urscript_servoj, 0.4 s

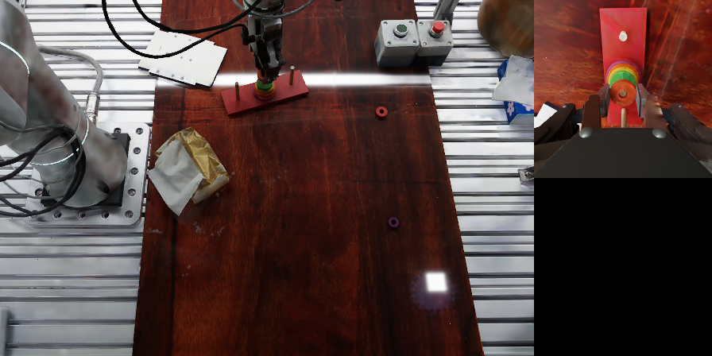R joints 9 -15 31 141 -17 63 37, 351 190 80, 0 0 -100, 30 -95 0, 30. Camera 360 -353 847, -1 38 -93, 100 0 0
servoj([0.1617, -0.2699, 0.5326, 2.4628, -0.3040, 1.0969, 0.6535])
rq_move(175)

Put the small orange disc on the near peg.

servoj([0.1348, -0.2117, 0.5811, 2.4440, -0.2335, 1.0374, 0.6067])
rq_move(255)
